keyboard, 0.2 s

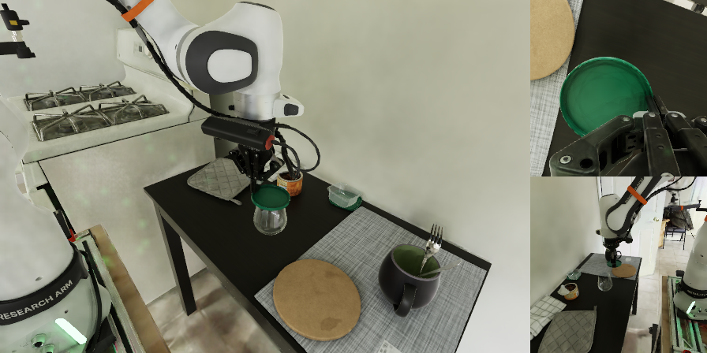R -20 337 491, -2 100 -1, -86 -1 51, 3. Camera 518, 0 53 85, 100 -1 0

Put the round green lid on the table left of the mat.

> a26 f10 w2 x3
